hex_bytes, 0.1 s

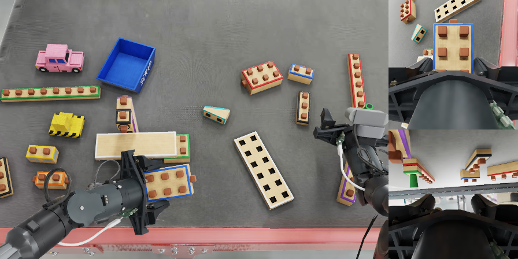R 375 742 429, 5 39 92, -99 -6 8, 60. L -51 740 257, 60 67 45, 19 43 -88, 63. Camera 840, 3 88 47, 100 -3 0

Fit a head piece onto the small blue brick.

8508848088287E8808484800800800800800800BD4
